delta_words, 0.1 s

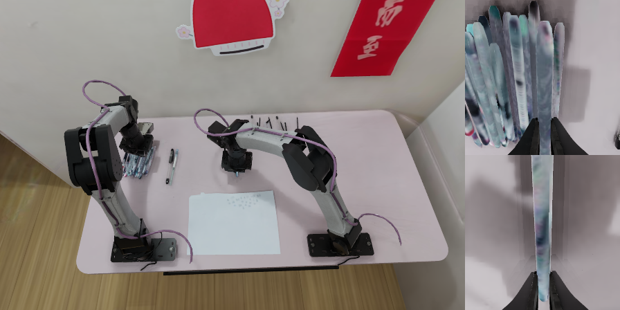R 9 905 433, 3 100 -1, 100 -3 -9, 8. L -338 878 490, 1 100 -3, 99 -1 -12, 8. Camera 934, -1 88 48, 100 1 0

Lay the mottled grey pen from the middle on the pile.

R left 12 down 7 cw 1 tipleft 1 close 3 L left 7 down 13 away 1 tipaway 1 cw 1 tipleft 1 close 5
